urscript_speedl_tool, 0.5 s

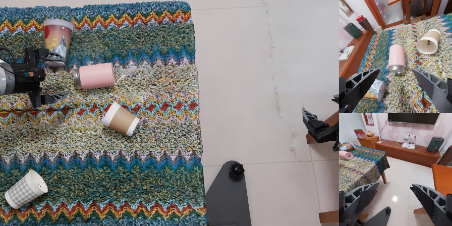R 364 909 285, -33 58 74, 91 0 40, 79. L -283 992 396, 64 70 32, 12 32 -94, 79. Camera 1097, 0 96 28, 100 0 0

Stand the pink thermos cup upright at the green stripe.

speedl(in_tool([0.000, 0.000, 0.000, 0.00, 0.00, 0.00]), a=5) # right
rq_move(0) # right
speedl(in_tool([-0.001, 0.004, 0.100, 0.01, 0.09, -0.02]), a=5) # left
rq_move(0) # left
